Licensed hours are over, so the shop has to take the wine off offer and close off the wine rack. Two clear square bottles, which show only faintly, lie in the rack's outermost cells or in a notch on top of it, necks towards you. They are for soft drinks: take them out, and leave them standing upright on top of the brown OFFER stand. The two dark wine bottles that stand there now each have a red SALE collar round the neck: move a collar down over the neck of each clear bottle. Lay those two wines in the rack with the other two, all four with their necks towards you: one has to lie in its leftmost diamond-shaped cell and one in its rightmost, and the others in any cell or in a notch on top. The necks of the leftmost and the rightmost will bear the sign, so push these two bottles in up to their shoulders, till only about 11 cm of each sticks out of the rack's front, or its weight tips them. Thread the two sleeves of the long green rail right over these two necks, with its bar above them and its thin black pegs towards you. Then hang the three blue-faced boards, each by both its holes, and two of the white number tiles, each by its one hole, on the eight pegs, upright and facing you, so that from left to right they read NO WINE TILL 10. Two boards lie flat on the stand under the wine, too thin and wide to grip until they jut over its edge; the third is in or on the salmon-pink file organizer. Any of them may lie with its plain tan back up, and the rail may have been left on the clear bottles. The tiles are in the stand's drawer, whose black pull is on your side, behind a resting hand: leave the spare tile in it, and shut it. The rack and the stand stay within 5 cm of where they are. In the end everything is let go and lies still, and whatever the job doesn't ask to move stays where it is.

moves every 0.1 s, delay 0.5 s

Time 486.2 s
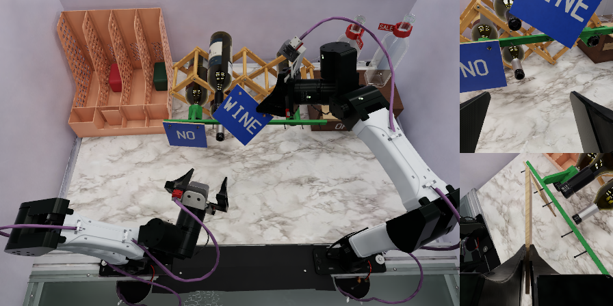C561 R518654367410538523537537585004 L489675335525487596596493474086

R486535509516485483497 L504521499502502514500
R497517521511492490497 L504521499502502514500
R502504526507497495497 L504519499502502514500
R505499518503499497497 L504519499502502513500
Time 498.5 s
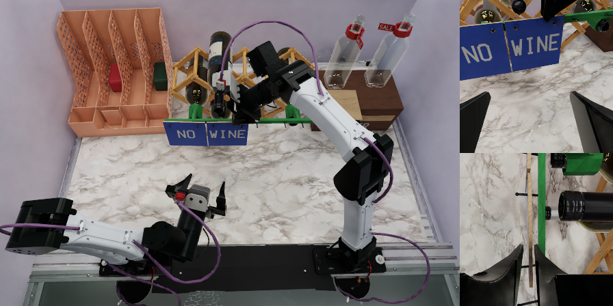C561 R504677378428569503499494600012 L489681335525491596597500475086

R503502455482496511500
R495504431478495520505
R486482421481496532505
R485464429485500539507
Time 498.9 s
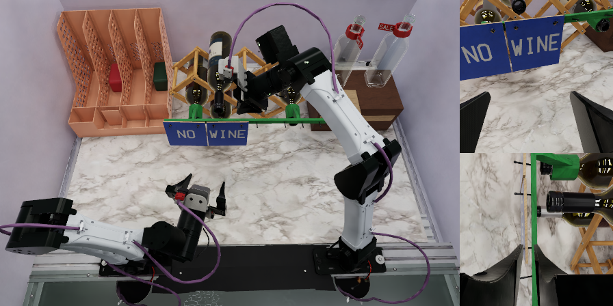C561 R508664379426567509501488599012 L489681335525491596597500475086

R485458439486502542500
R495465459484505540500
R506477474480508537500
R519484489476511533500
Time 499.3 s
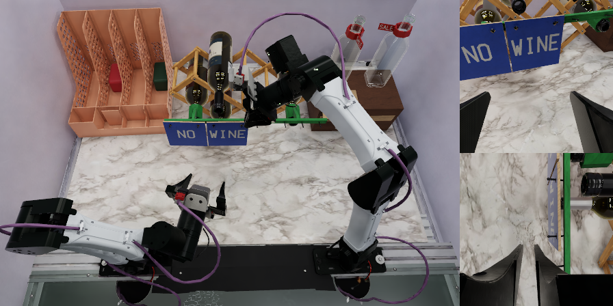C561 R513670362422562497502508600016 L489681335525491596597500475086

R530485499475515531500
R539483505475517529505
R545485507475517528505
R551488512474518526505
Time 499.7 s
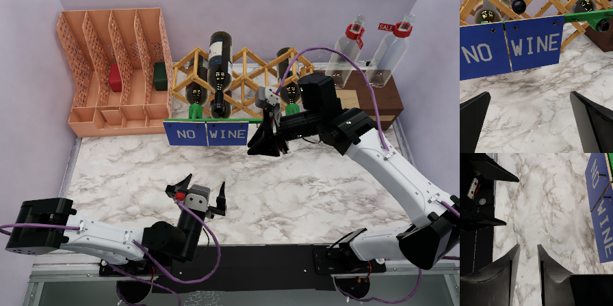C561 R514663343405530498504520598019 L489681335525491596597500475086

R555493516472518525500
R558497519470518524500
R560500519470518523500
R561503519471518523500
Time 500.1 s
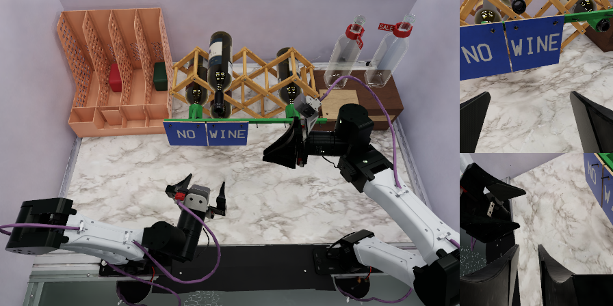C561 R527664344402504517517545588023 L489681335525491596597500475086

R560507519471517522500
R558513522471516522500
R557517524472515521500
R556523527474515520505
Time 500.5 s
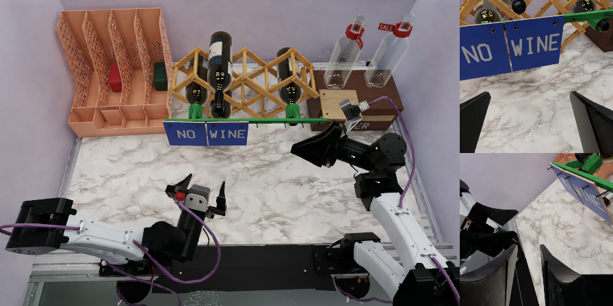C561 R547665351410490543525570567025 L489681335525491596597500475086

R555528529476515518505
R552536532478514517505
R550542536479513515500
R547549540483511513500
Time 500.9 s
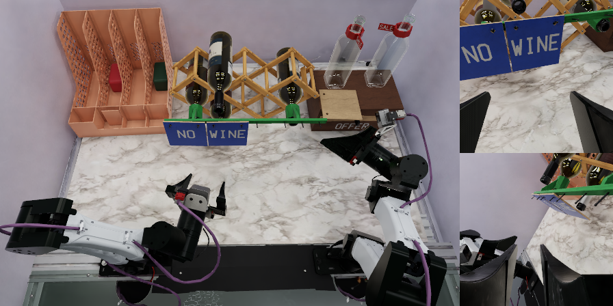C561 R567669358425487565521588541025 L489681335525491596597500475086

R545551544487511510500
R542545545492510506500
R539538542495510503500
R532526533499508500500
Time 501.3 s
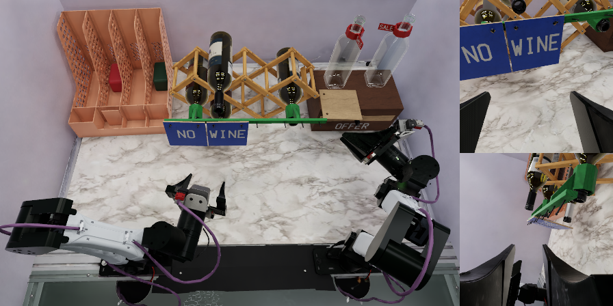C561 R583679367439493579511598517030 L489681335525491596597500475086

R527520527501507498500
R519514519501505498500
R515509514501504498500
R511506510502503498500
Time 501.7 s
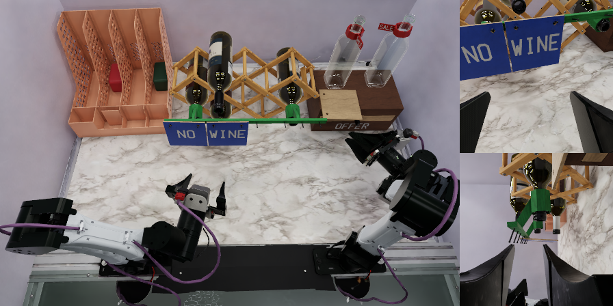C561 R594695378445500584498600499030 L489681335525491596597500475086

R510505508501503498500
R509505508
R509505507
R509505507
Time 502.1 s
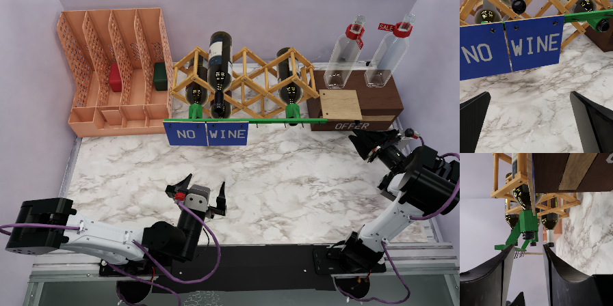C561 R598699383449500586498600498030 L489681335525491596597500475086

R508505507
R508505507
R508505507
R508505507
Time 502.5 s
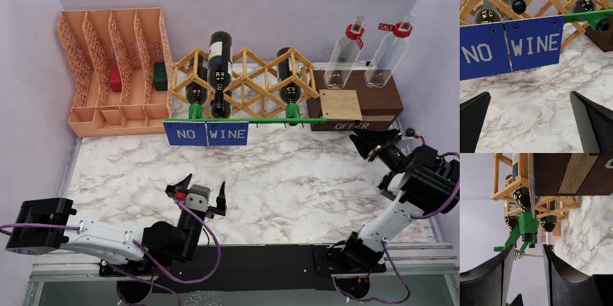C561 R598699383450500586499600499030 L489681335525491596597500475086

R508505507
R508505506
R506506504
R503505502
R501503501
R501503501
R501503501
R501503500
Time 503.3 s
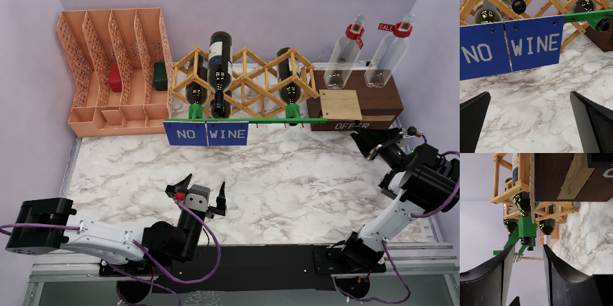C561 R600700384451500587500600500030 L489681335525491596597500475086

R500503500
R501503501
R501503500
R500503500
R500503500
R500503501
R500503501
R500503500
R497509505497498503500
R493515509494497506500
R489516517493498506500
R484512523494499506500
R481505526496499504500
R484503527497499503500
R487504524497500502500
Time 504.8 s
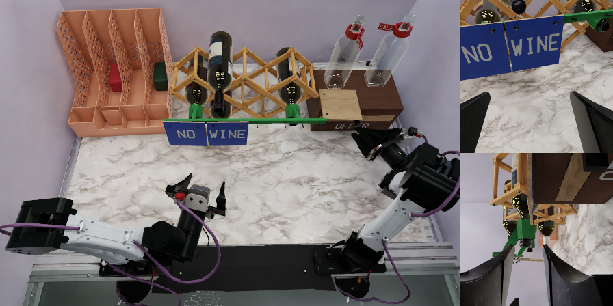C561 R601702385452501587499600499030 L489681335525491596597500475086

R489505522497501502500
R489506519497501502500
R489506517497500502500
R492505512497500502500
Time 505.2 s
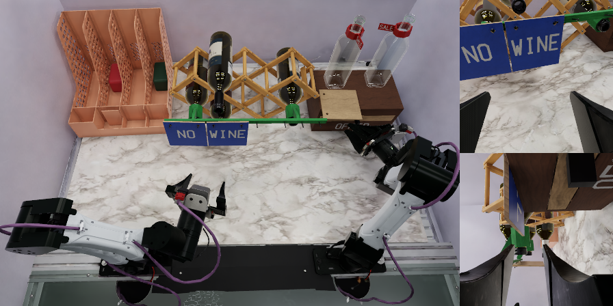C561 R596704392450502586498600497030 L489681335525491596597500475086

R493504508497500502500
R495505504497500502500
R495505503497499502500
R497496501500500500500
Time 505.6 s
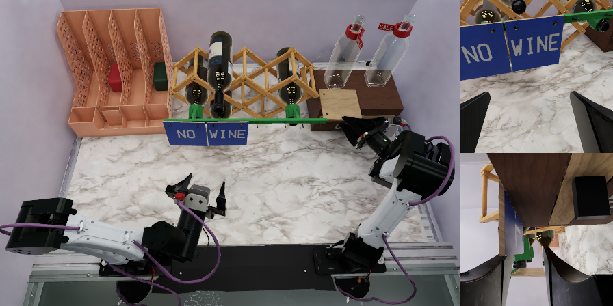C561 R594704399451502587498600496030 L489681335525491596597500475086

R498488501503500499500
R498488500503500499469
R498488500503500499469
R497489500503500499481
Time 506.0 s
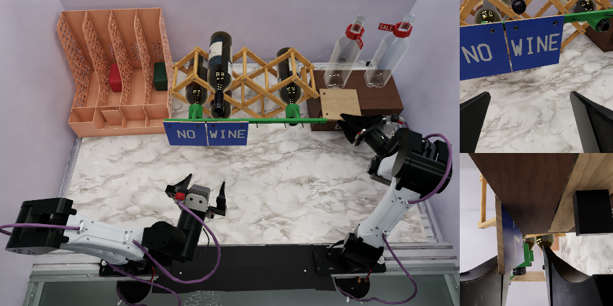C561 R593704400451503587498600496030 L489681335525491596597500475086

R498498501499500501495
R497505500496500502500
R497503499
R496503499
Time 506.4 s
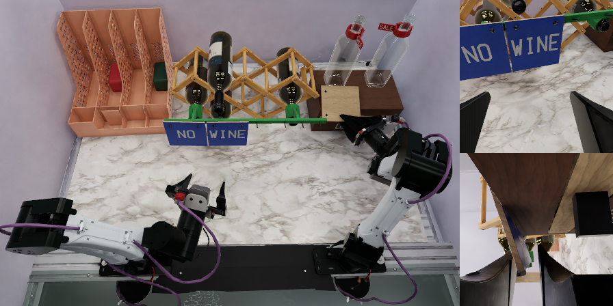C561 R593702400451500587500600500006 L489681335525491596597500475086

R496503499
R497502499
R497503499
R496502499
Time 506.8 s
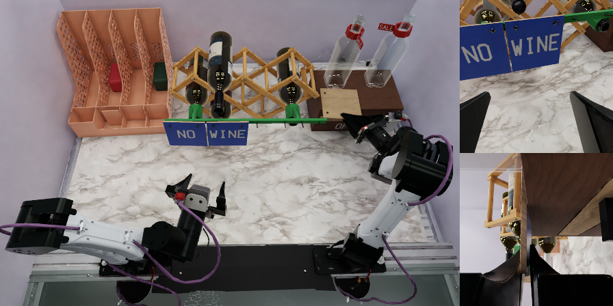C561 R594701400452500588500600500004 L489681335525491596597500475086

R496502499
R496502499
R497503499
R497503499
R497502499
R497502499
R497502499
R497502499
R497502499
R497502499
R497502499
R497503499
R497503499
R497503499
R497503499
R497503498
R498503498
R498502498
R498502498
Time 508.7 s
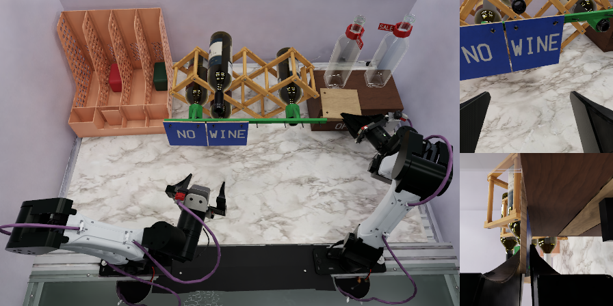C561 R594700400452500588500600499004 L489681335525490596597501475086

R498502498
R498503498
R497500493498498501497 L501497502503502502500
R497498487497497502497 L501494503506503505500
R502489482497497502497 L502487506514507511494
R508480478497497501497 L504481508521510517494
R513463477498498500497 L504475510528513522490
R520448478501501498497 L507469509531516524494
R512437470499501498497 L508465508534518525490
R502435463495501498497 L511465506535519527494
R483442463493495498497 L515472504535520532490
R469449466494490497497 L520479502535521535494
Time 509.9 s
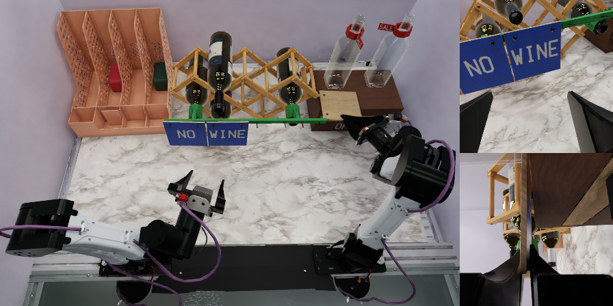C561 R594697396451504587496600493004 L489678337532482593594516471079

R455461476494482496497 L523483500534521536490
R445470482494478495497 L525483498533522536494
R435471487497472493497 L526480496533523534490
R432468488502470491497 L524472495534524532494
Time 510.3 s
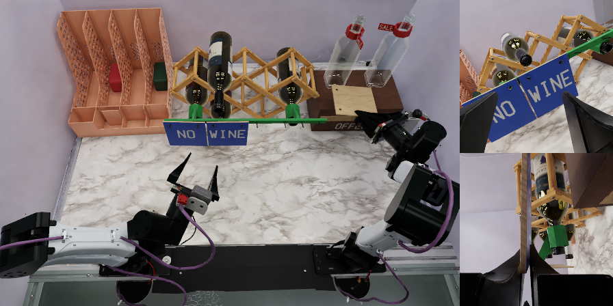C561 R595677386454507588498600491004 L488666343546463581586542470068

R432465481507469491497 L522469494534525530490
R434465475510469491497 L521468492535525529494
R436468470511469493497 L520472492534525529490
R436468468513469495497 L517472491535524529494
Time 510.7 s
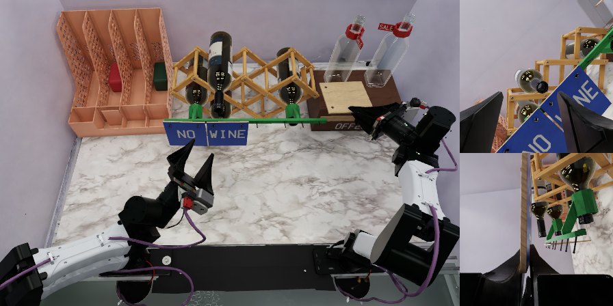C561 R579666380439514578504599484004 L489662347568462562563574477057

R438468469517471499497 L514474492534522528491
R439469470519472502497 L511474492533521526495
R449471472521477506497 L509482492527517522494
R458469474523480509497 L507490495521514519500
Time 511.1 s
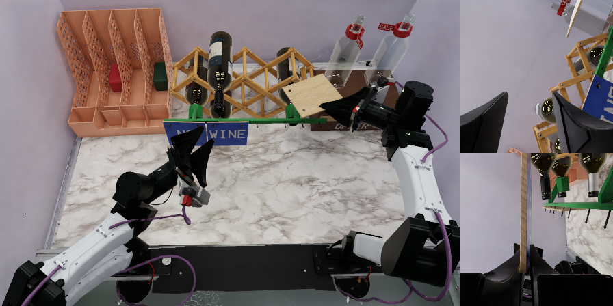C561 R554655372417518553517598493004 L493653351589471534533594494044

R472470480521486510497 L504499495513510513500
R481476483518489510497 L502502498508506509500
R490479488515493508497 L500504499504503505500
R495480491513495507497 L499502501502501503500
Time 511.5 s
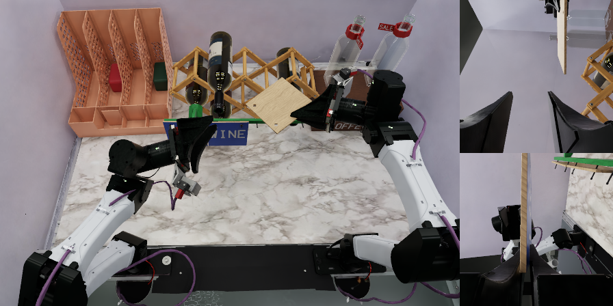C561 R536651362406515531517598505004 L496644351598484513513598517037

R499482495511497505497 L498498502
R501486496509498504497 L497496503
R501488497508498503497 L497495504
R501490497507498503497 L497495504
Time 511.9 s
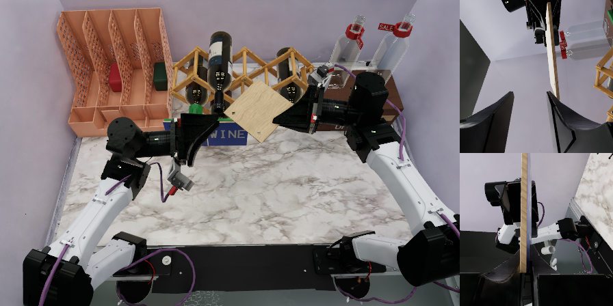C561 R527647357402506521510598518004 L497644350600494503505596527035

R501490497507498503497 L497494504
R501490497507498503497 L497494504
R501490498507498503497 L497494504
R501490498507498503497 L497494504
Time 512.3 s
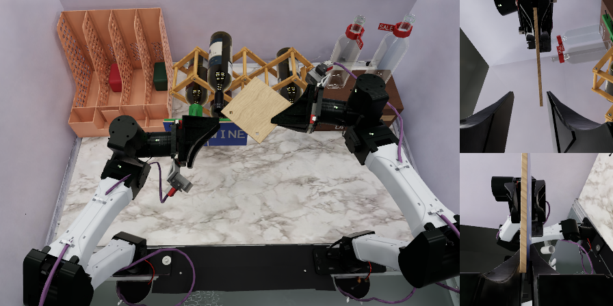C561 R527645356402503520508597521004 L498645349600495501505596527035

R501491498507498502497 L497495504
R501491497507498502497 L498496503
R501491497507498502497 L498497502
R501491497507498502497 L498497502
R501491498507498502497 L498497502
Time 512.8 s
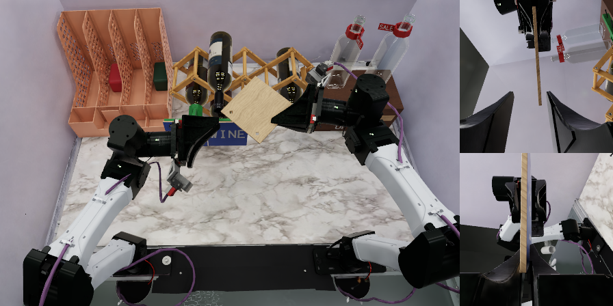C561 R527645356402503521507597521004 L497645349600495501505596527035

R501491498507498502497 L498497502
R501491498507498502497 L498497502
R501491497507498502497 L499497502
R501491498507498502497 L500498501
R501491498507498502497
R501491498507498502497
R501491499507498502497
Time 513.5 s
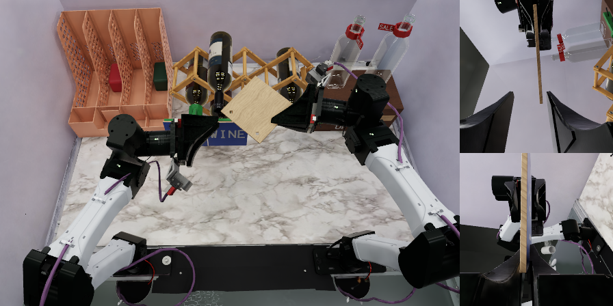C561 R527645356402503520507597521004 L497644350600495502504596528035

R501491499507499502497
R501491499507499502497
R501491500507499502497
R501491500507499502497
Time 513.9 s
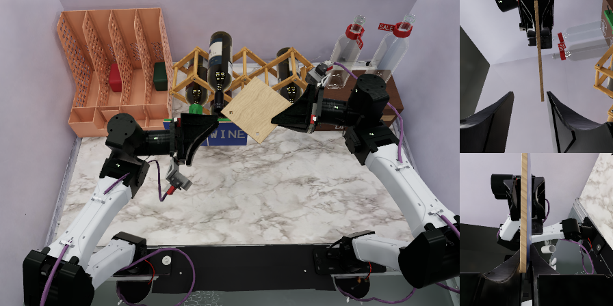C561 R527645355402503520507597521004 L497644350600495502504596528035

R501491500507499502497
R501492500507499502497
R501492500507499502497
R501492500506499502497
R501493500505500502497
R501494500504500502497
R501495500504500502497
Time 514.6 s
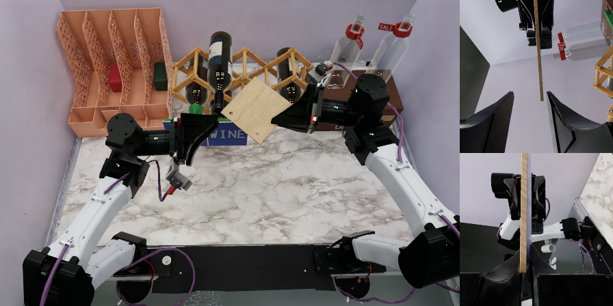C561 R527644355402502519507597522004 L497644350600495502504596528035

R501495500503500501497
R501496500503500501497
R501496500
R501496500
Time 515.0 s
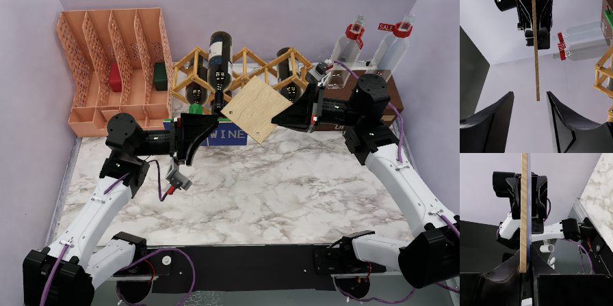C561 R527644355402501519506597525004 L497644350600495502504596528035

R501496500 L504506499498499499500
R501496500 L509512498496498499500
R501496500 L518516499496496498500
R501496500 L526520500495494498500
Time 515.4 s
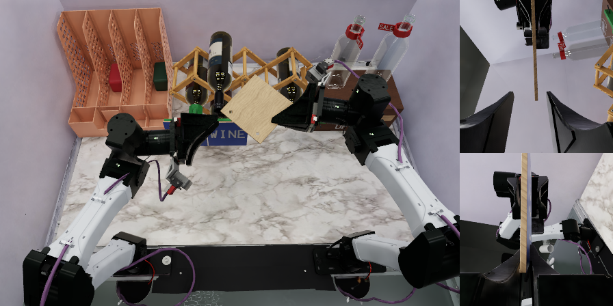C561 R527643355402501519506597525004 L497644350600495503504596528035

R501496500 L527509502498494498500
R501497500 L525496506501494497500
R501498500 L519494509502494498500
L517491508503495498500
L511491504503497498500
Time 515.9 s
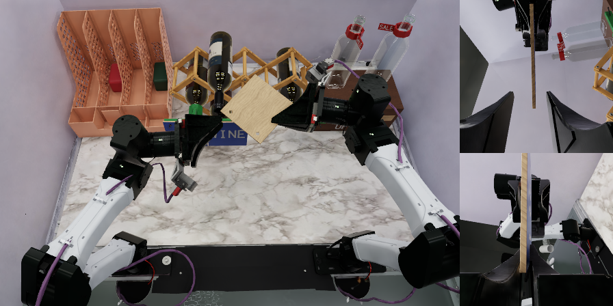C561 R527643355402501519505596526004 L502646349600494504505597525035

L507494503503498498500
L502496502502498499500
L501495500
L500493496
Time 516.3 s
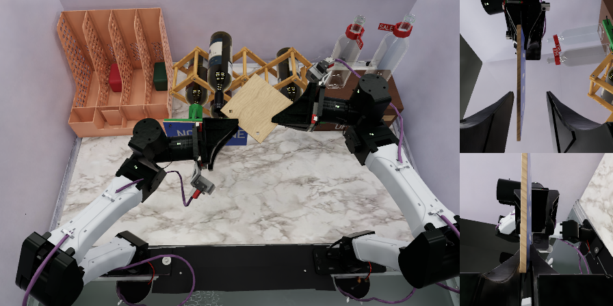C561 R527643355402500518505596527004 L510646350599493507505597524035

L499492495502501498500
L499493495501501498465
L499493494502501498465
L499495495501501498477
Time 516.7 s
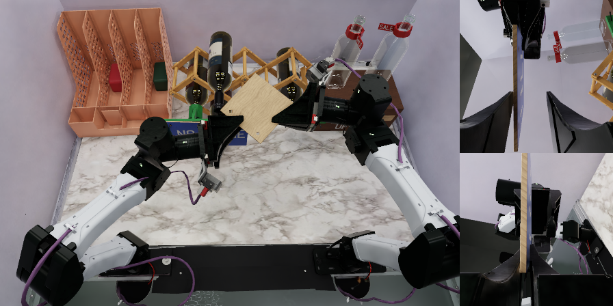C561 R527642355402500518505596528004 L511647352599493510504597524035

L500502497
L499502497
L500502497
L500502496
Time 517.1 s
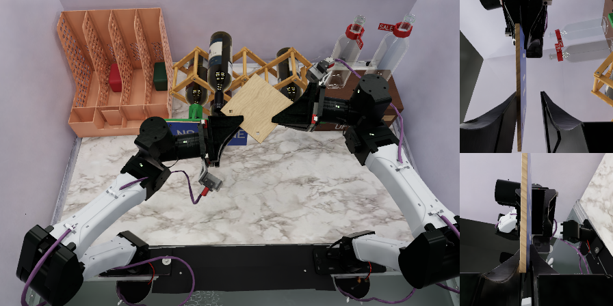C561 R527643355402500519505596527004 L511644351599491510506596527004

L500502496
L500502497
L499502497
L500502497
L500502497
L500502497
L499502497
L500502497
L500502497
L500502497
L499502497
L499502497
L500502497
L499502497
L500502497
L500503497
L500503497
L499502497
L499503497
L500503497
L500503497
L500503497
L499503497
L499503497
R500499500500500500514 L500503497
R500499500500500500508 L500503497
R500500500500500500517 L499503497
R500504502498501500508 L499503497
R500505503497502499507 L499505498
R500507505496503499500 L499504498
R500508505495503499500 L499504498
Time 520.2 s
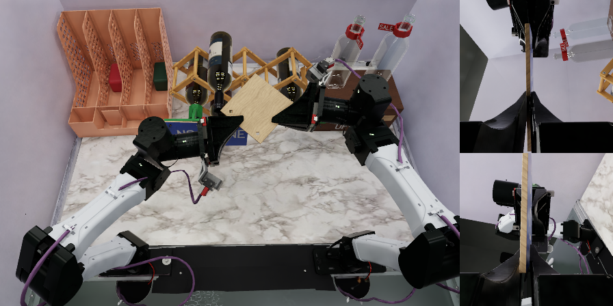C561 R527641354401499517504596529014 L511644351599491510506596527004

R500508505495503499500 L499504498
R500508505495503499512 L499504498
R500508505495503499512 L499504498
R500508505495503499508 L499503498
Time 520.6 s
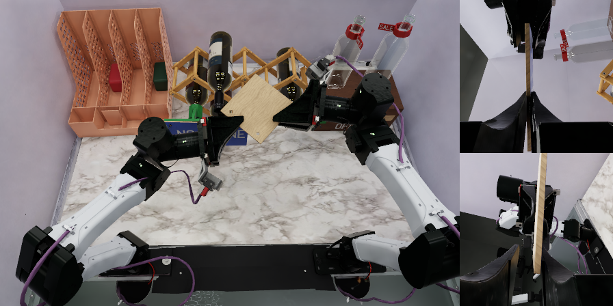C561 R527640354401498515503595532021 L511644351599491510506596527004

R500508506495504499500 L499499498
R500508506495504499500
R500508506495504499500
R514507501496503499500
